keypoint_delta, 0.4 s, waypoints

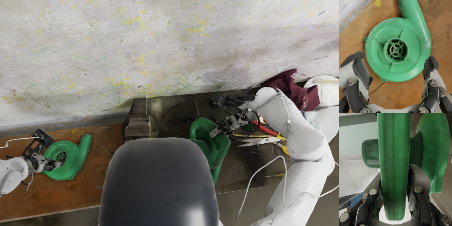R 159 1046 342, -81 44 -40, 40 90 18, 32. L -475 1090 273, 27 84 47, 85 3 -53, 90. Camera 1208, -1 92 39, 100 1 0

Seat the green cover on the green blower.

R502495499511527510485469498 L503507498502498512487497504
